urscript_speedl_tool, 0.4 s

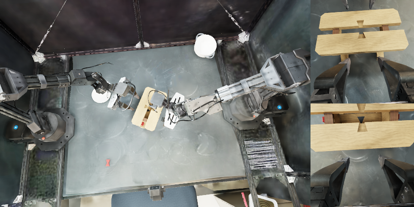R 34 818 223, -37 92 15, 36 -1 93, 55. L -109 822 276, 71 65 -27, -36 1 -93, 53. Camera 923, -1 95 31, 100 2 0

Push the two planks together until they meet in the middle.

speedl(in_tool([0.025, 0.001, 0.011, 0.02, 0.02, -0.03]), a=5) # right
rq_move(28) # right
speedl(in_tool([0.006, 0.001, 0.006, 0.00, 0.00, 0.00]), a=5) # left
rq_move(37) # left
